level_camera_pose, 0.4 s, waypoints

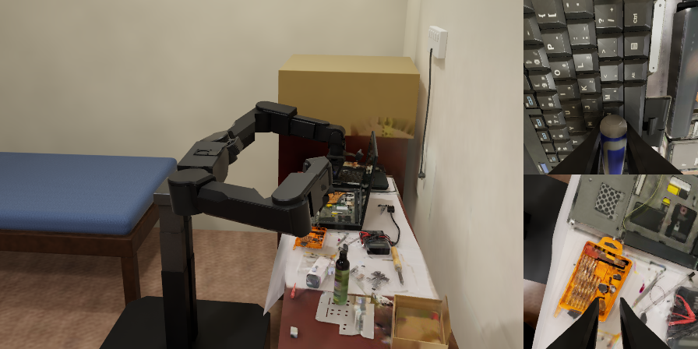R 174 701 1599, 5 95 31, 98 -11 19, 20. L 298 753 2061, 0 100 0, -28 0 -96, 22. Base. Camera 807, 0 34 94, 100 0 0
R543675650505595531598489519020 L574688765500600500472500404022 B500500500

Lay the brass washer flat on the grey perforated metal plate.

R544685642516599502586485549021 L575688765501600500472500404000
